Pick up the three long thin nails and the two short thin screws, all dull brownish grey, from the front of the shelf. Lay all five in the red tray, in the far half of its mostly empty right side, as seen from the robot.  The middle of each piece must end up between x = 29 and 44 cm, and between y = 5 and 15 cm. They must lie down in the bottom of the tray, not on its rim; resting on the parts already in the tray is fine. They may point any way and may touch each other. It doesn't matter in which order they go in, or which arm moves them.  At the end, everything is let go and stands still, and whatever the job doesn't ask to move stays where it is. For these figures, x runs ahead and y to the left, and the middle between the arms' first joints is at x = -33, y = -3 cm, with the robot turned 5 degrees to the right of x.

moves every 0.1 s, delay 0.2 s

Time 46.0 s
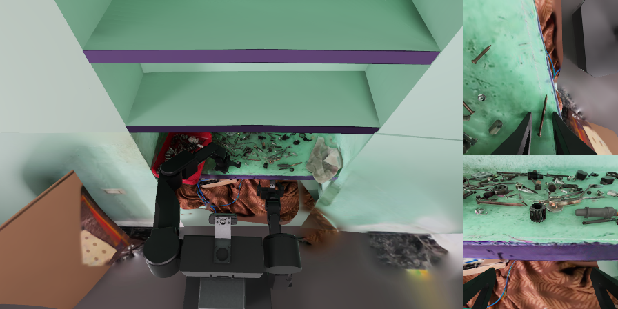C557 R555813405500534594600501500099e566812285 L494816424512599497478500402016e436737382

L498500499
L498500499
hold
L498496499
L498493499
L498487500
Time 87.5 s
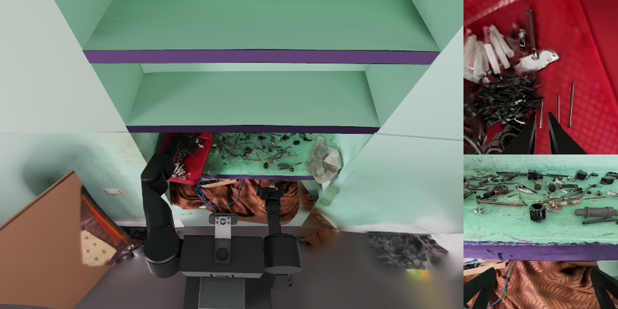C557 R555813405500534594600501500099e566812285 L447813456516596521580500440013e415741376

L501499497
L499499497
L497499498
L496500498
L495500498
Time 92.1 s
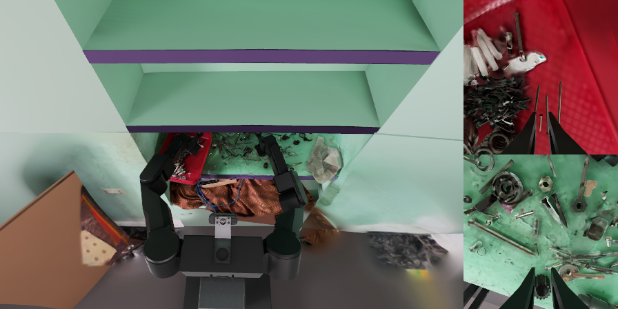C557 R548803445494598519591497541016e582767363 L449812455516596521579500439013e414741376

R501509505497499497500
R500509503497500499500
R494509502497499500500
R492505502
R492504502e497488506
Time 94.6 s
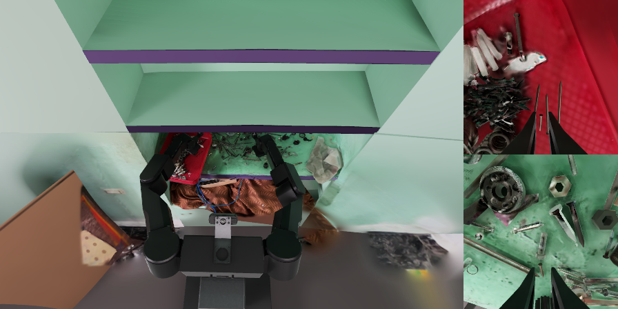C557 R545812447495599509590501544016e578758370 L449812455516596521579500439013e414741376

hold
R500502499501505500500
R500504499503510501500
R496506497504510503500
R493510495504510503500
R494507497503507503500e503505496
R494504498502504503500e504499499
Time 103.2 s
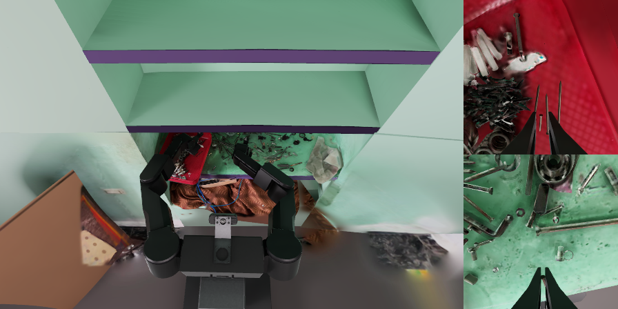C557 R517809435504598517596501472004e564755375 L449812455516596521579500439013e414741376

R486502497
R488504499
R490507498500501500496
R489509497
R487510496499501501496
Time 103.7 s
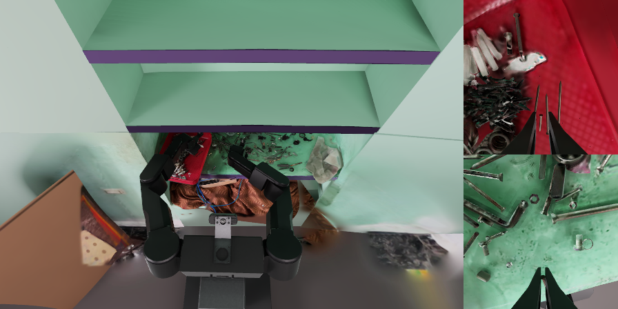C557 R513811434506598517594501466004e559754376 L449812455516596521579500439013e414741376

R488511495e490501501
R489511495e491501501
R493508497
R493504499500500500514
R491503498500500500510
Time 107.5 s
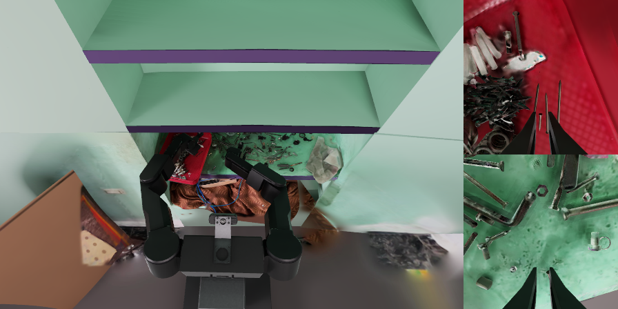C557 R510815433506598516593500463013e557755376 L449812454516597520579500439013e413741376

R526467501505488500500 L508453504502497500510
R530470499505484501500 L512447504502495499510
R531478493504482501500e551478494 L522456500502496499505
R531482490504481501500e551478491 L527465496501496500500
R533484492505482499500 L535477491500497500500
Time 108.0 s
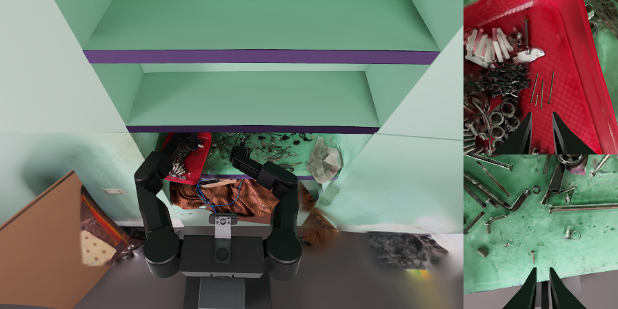C557 R515805430500598519598503483013e569749375 L450798453512598518585499447022e410737375

R532490491503484500500 L542483491501497499500
R524495491502488500500 L537487493501499499500
R523497491502490500500 L542492491501500499500
R522497491502488501500 L542496489500497500500e519494509
R527499489501489500500 L544498487499498501500e522492510
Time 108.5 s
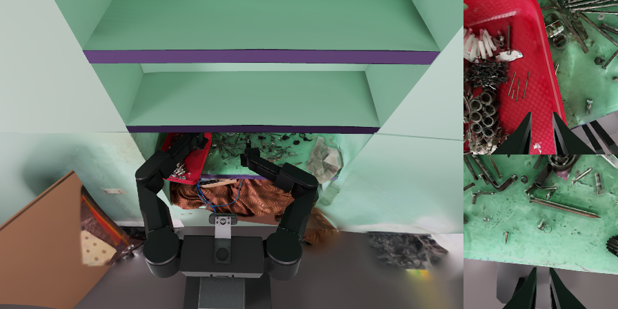C557 R526801426493597523599504512013e588744370 L461792448510598518591499458022e412736376

R530500490501490500500e532489483 L544500487500498502500
R527499490502488501500 L544496489501497501500
R527498490502488499500 L542499488500498501500
R528495492502489500500 L542504487500498501500
R527496491502489500500 L541505486499497501500e530495508
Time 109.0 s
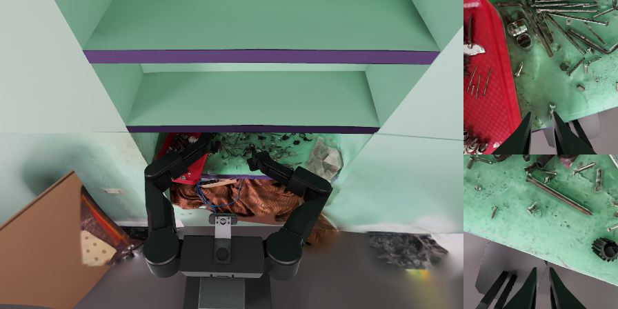C557 R535802422486596523593505536013e600741363 L478794442507598516595498469022e421736379

R528496491502490500500 L540509484498497501500e532495508
R528497491502489500500 L538508487500497502500
R528497491502488500500 L540504490500496500500
R528497492502490500500 L537508489499496500500
R532497492502489500500 L534517489499496501500
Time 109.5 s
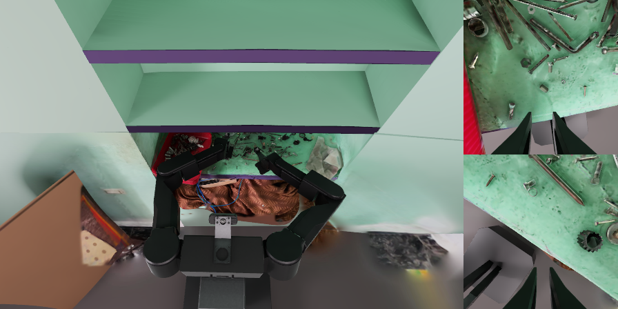C557 R544801417478595522581505558013e610738355 L495798435504599514598499478022e435737382

R534496492503486500500 L529525490498495501500e534508501
R534497498503493498500 L520520493498496502500e526503500
R535496499503495498500 L512514498
R528496495503490500500 L507514502
R532497496502492499500 L506516500500498501500
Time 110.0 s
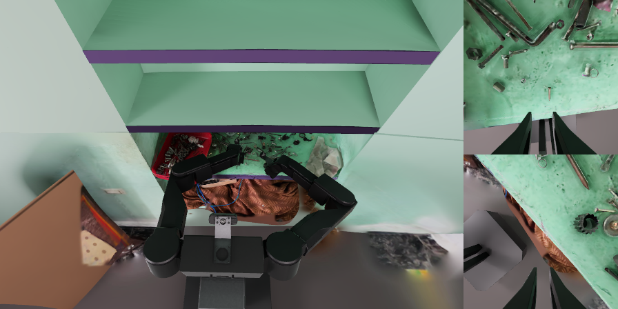C557 R553801412471594519564504576013e617735348 L508805430503599512599499485022e448740383

R531497499502495498500 L507511498
R526496500502496499500e509498488 L507505499
R522496499501497499500e508499489 L504502501
R520496500501499500500 L504503501
R519497499502498500500 L504503500
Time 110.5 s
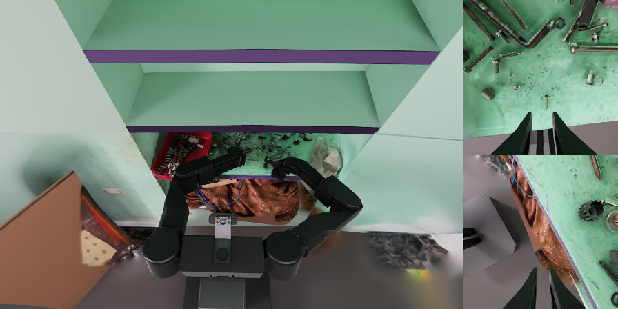C557 R560801409468593515549503587013e621733344 L509810430502599512599500487022e451742382

R517496501 L505502499
R518496500501500499500 L505501499
R517496499501498500500 L505501499e505494501
R517496501 L506501499e505494501
R516495503502502499500 L503497501
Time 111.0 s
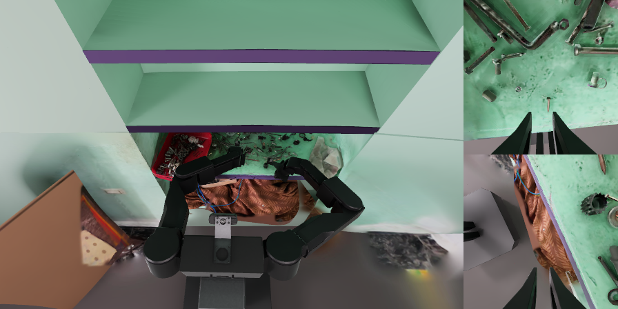C557 R563802407466593513542502591013e622733342 L509811430502599512599500488022e451743382

R512495502 L502494504
R510495502 L502494504
R510495502 L502494504
R511495502 L502494504
R510495502 L502493504
R510495502 L502494504
R511494502 L501495504
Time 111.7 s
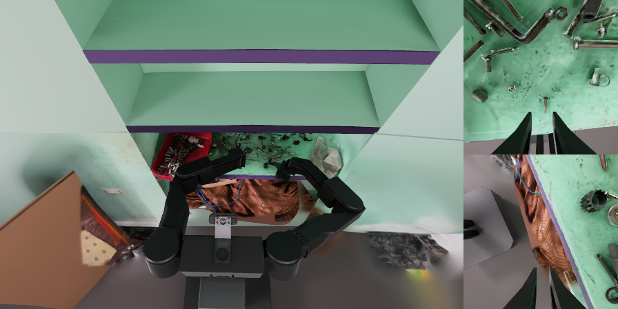C557 R564802407466593514541502591013e622733342 L510813429501599511599500487022e452743382

R510495502 L501496503
R511495502 L501496502
R510495502 L501496502
R510495502 L502496502
R511495502 L502495502
R511495502 L501496502
R511495502 L502496502
R510495502 L501496502
R510494502 L501496502
R508496501 L501495502
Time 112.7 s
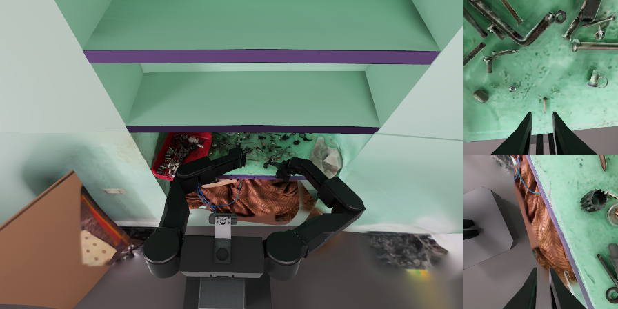C557 R565802408466593514541502591013e622733341 L510813429501599511599500487022e452742382

R506496501 L501496502
R506496501 L502496502
R506496501 L501496502
R506496501 L502496502
R506496501 L501495502
R505497501 L501496502
R502498501 L502496502
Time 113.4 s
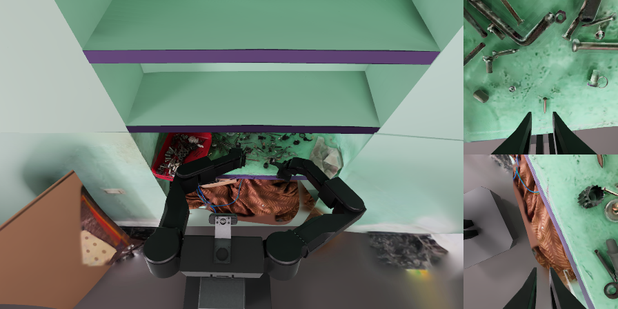C557 R566802407466593514542501591013e623733341 L510813429501599511599500487022e452742382

R500498501 L501496502
R500498501 L501496502
R500498501 L502498503501504499500
R500498501 L503500504501507499500
R500498501 L500502505501507500500
R500498501 L497504505501507501500
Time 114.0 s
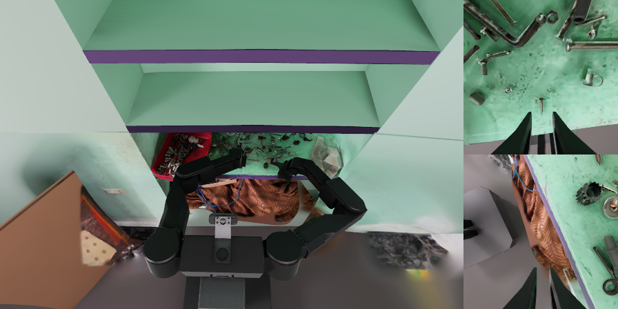C557 R567802407467593515543501590013e623732340 L511813429503599511599499483022e452742382

L496505504500503501500
L495504503
L496505502
L498505500
L498505500
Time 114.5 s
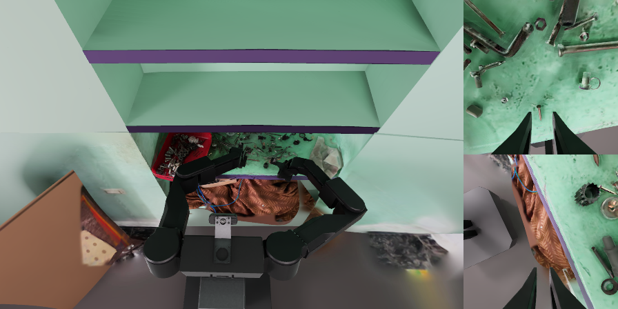C557 R567801408466593515543501590013e623732340 L511814431504599512597499476022e453742382

L499507500
L499508499
L500510497
L501510496
L501510496
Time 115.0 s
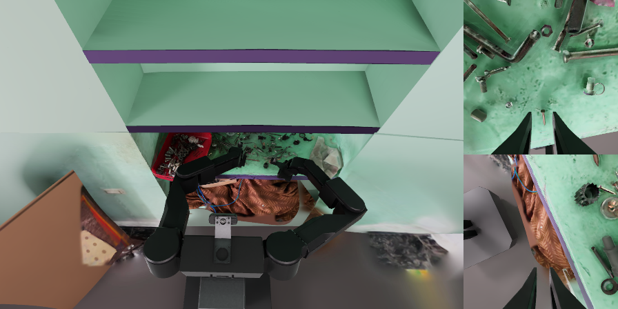C557 R567801408466593515543501590013e623732340 L511814432504599513597499476022e453743382

L500510497
L501510496
L501511496
L501512496
L500500500500500500500
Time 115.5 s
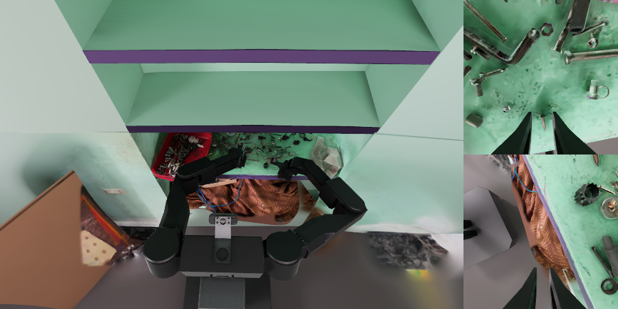C557 R567801408466593515543501590013e623732340 L511816432504599513597499476022e453744382

hold
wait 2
L500502499
L500503500
L500503500500500500477
L500503499500500500477
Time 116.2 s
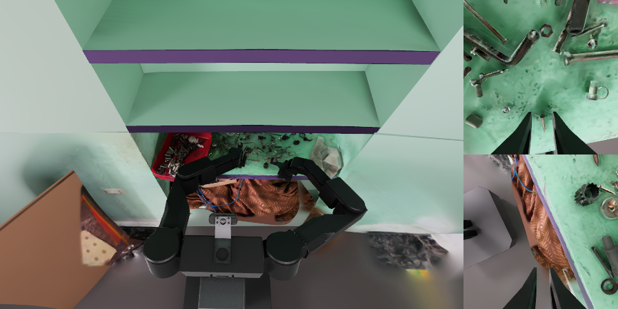C557 R567801408466593515543501590013e623732340 L511816432504599513597499476022e453744382

L500503498499500500492
L500503498
L500503498
L500503499
L500499499
L500496498
L499490499
L496487500
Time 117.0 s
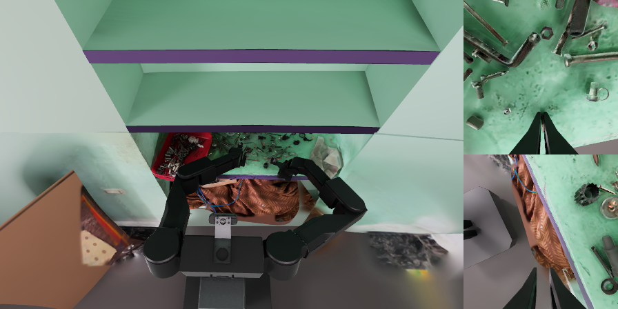C557 R567801408466593515543501590013e623732340 L511816433504599513597499476003e453743382

L496482503
L493481506
L490486506
L492490504
L495494503
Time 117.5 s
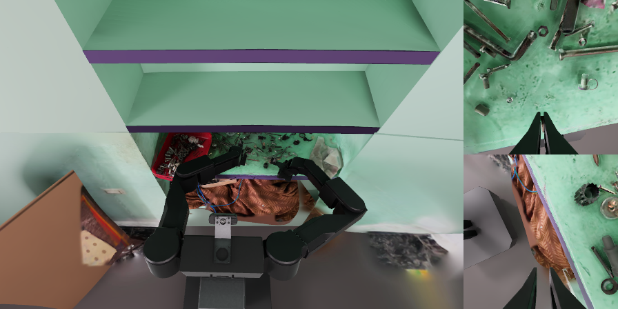C557 R567801408466593515543501590013e623732340 L511811432504599512597499475003e452741382

L496495503
L496496502
L496496503
L496496502
L496496503
L496496503
L496496503
L496496503
L496496503
L496497502
L498498501
hold
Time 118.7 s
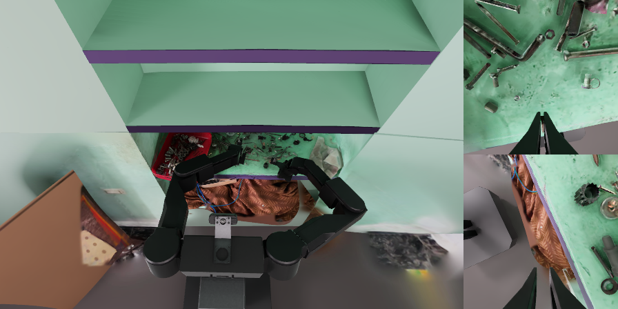C557 R567801408466593515543501590013e623732340 L509810433504599513597500476003e451740382

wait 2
L496497501500501500497
L491494503501502500497
L480489508502503499497
L472486512502505499497
L467484514502505500497
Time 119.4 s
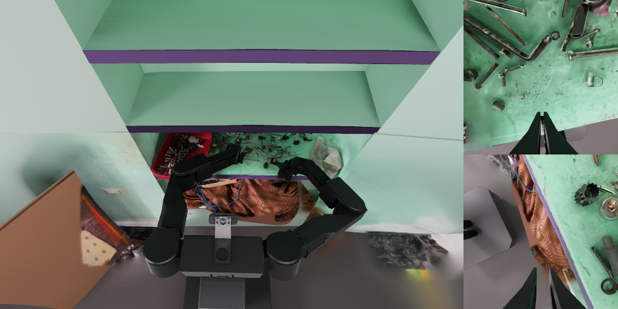C557 R567801408466593515543501590013e623732340 L507808434504599513596499473003e448738383

L468483513502505499497
L472484511502505499497
L471485511502504499497
L471484512502505499497
L470484512502505499497
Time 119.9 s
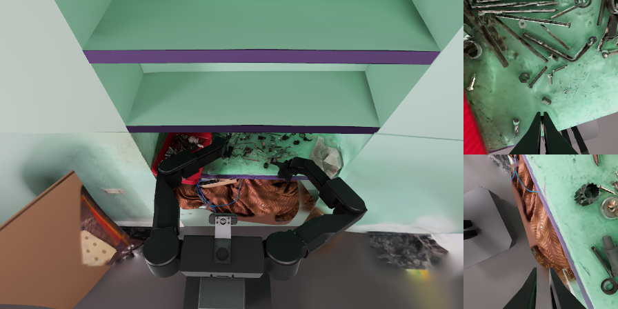C557 R567801408466593515543501590013e623732340 L492801440507599515593499464003e434733382

L468485513502504499497
L467487514502504499497
L467489514502504499497
L464491516502503500497
L461494517502503500497
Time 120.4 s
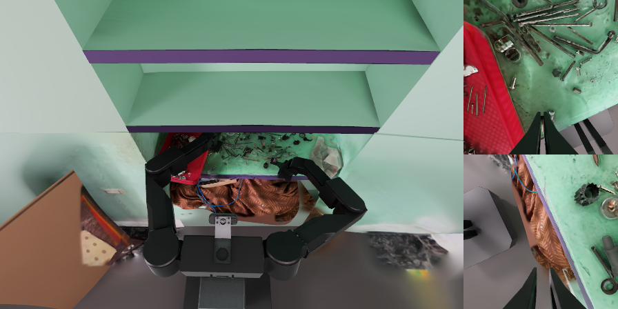C557 R567801408466593515543501590013e623732340 L478794445511598517588498452003e422728380

L466496515502501500497
L466502514502501500497
L468508514502503499497
L470520513501502500497
L472531510501502501497
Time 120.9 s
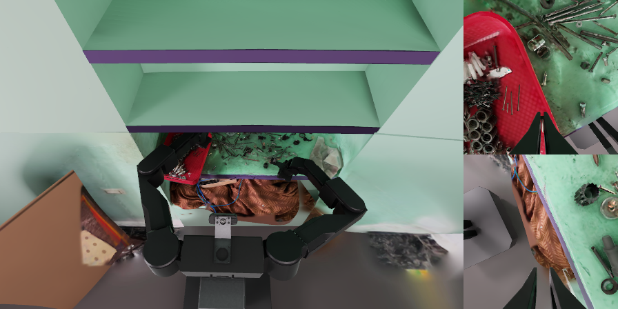C557 R567801408466593515543501590013e623732340 L464792452515597519582498443003e416727379

L482538503500501501497
L490543497498501501497
L495537496
L497526498499501502497
L503522497
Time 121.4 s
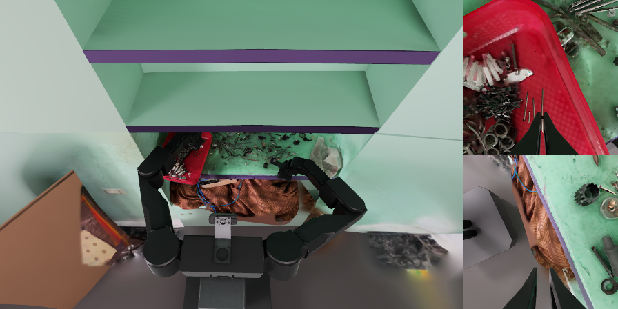C557 R567801408466593515543501590013e623732340 L455801456518596522580499440003e416730378

L505522496
L504523495
L503521495
L502519496
L503518496
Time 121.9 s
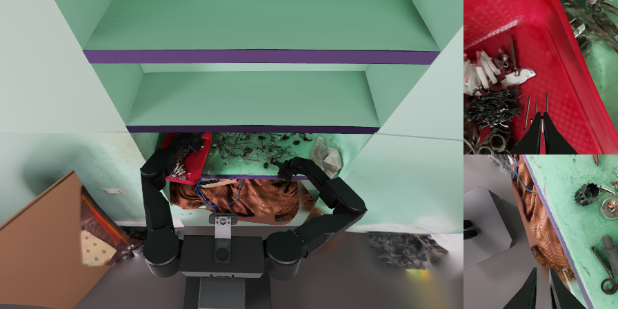C557 R567801408466593515543501590013e623732340 L454806457517596522579500439003e418733379

L503518496
L504519495
L503517495
L503515495498501501514
L503512496498501501511
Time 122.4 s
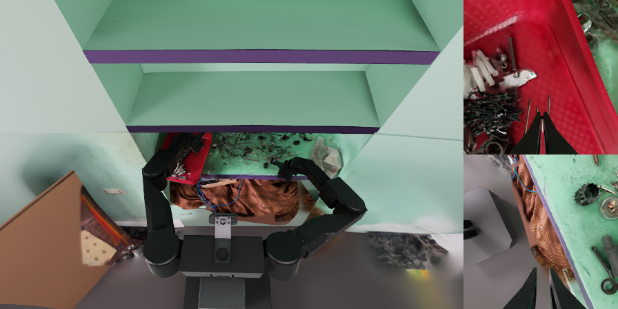C557 R567801408466593515543501590013e623732340 L454809457517596522579500439003e419735379

L504512496498500501508
L504512496
L505511495
L504511495
L505511495
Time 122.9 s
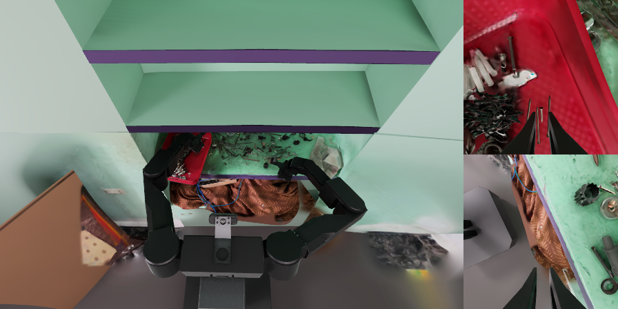C557 R567801408466593515543501590013e623732340 L454810457517596522579500439013e419735379

L504511495
L505511495
L505511495
L505511495
L505511495
L505511495
L505511495
L505511495
L505511495
L503510496
L500505498
L499502500
hold
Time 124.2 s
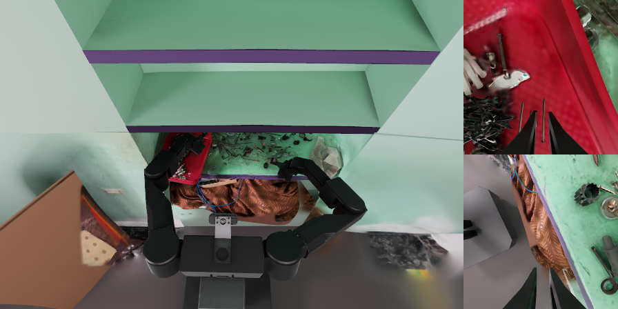C557 R567801408466593515543501590013e623732340 L455812456517596520579499439013e420736379

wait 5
L500496499
L500491499
L498478499
L500467499
L494456498503500498540
L491450497503500498540
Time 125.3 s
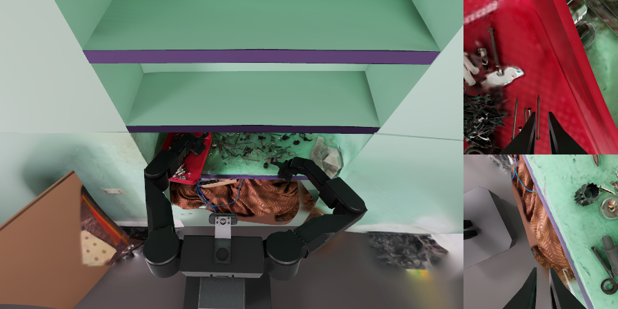C557 R567801408466593515543501590013e623732340 L456812454515597518579499438013e419736379

L493458493502501498531
L497467493502501498512
L499477493e482495492
L497481496e485497493
L497488499
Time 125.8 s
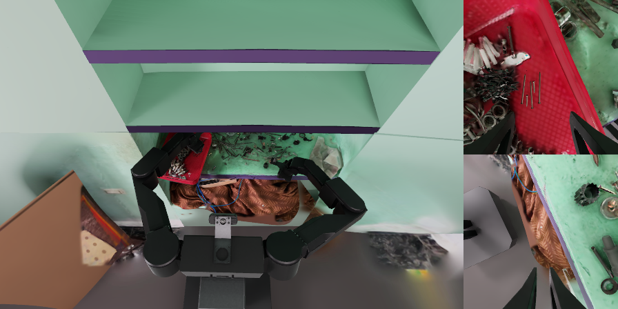C557 R567801408466593515543501590013e623732340 L453797450515597518579500438059e409729376

L496492500
L496493501
L496494501
L496494501
L496494501
L496496500
L498496500
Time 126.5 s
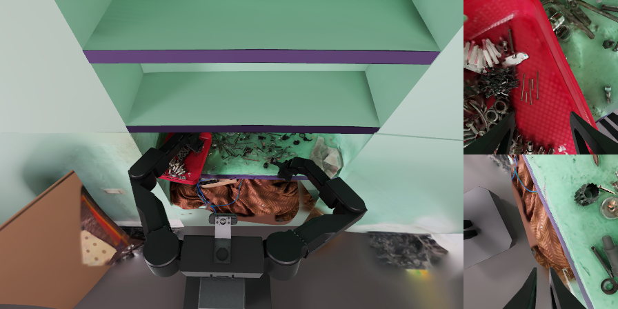C557 R567801408466593515543501590013e623732340 L453794450516597519579499438059e407729375

L500496500
L501497501
L500496501
L500497501
L500497501
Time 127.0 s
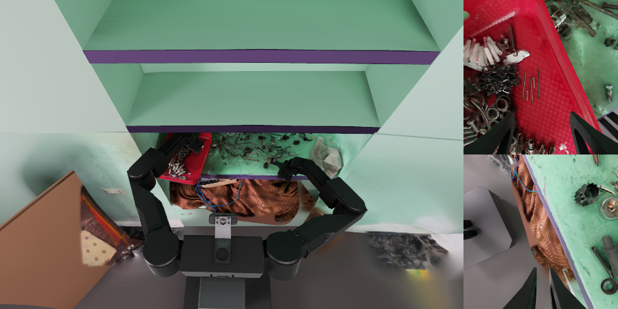C557 R567801408466593515543501590013e623732340 L452794450516597519579499438059e406728374

L500497501
L500497501
L500496501
L500497501
L500497501
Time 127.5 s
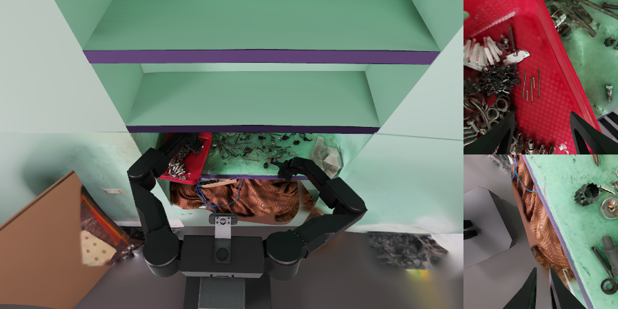C557 R567801408466593515543501590013e623732340 L452794449516597519579499438059e406728374

L500497501
L499497501
L500497501
L500497502
L500497501
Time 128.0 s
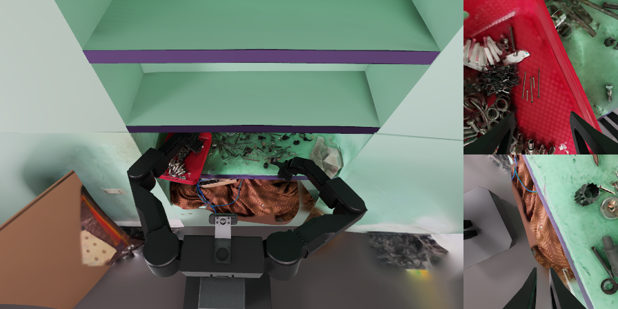C557 R567801408466593515543501590013e623732340 L452794449516597519579499438059e406728374

L500497502
L500497501
L500497502
L500497501
L500497502
L500497501
L500497502
L500497501
L500497502
L500497501
L500497502
L500497501
done
